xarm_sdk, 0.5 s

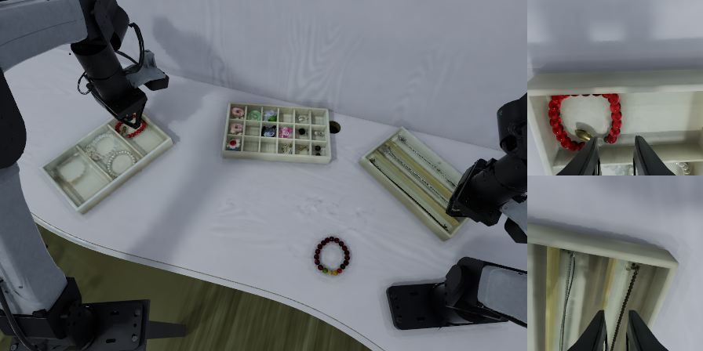R 161 -359 58, 2 0 -100, -74 67 -1, 15. L 395 264 51, -2 0 -100, -72 -70 2, 23. Camera -22 31 593, 45 -6 -89, -6 -100 3
right.set_servo_cartesian([160.7, -359.5, 57.9, -179.5, 0.8, -131.9])
right.set_gripper_position(130)
left.set_servo_cartesian([394.9, 263.9, 51.2, 179.1, 0.6, -45.9])
left.set_gripper_position(201)

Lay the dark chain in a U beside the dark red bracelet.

right.set_servo_cartesian([152.0, -353.6, 42.0, -180.4, -0.1, -131.9])
left.set_servo_cartesian([395.0, 263.8, 51.2, 179.2, 0.6, -45.8])
left.set_gripper_position(209)
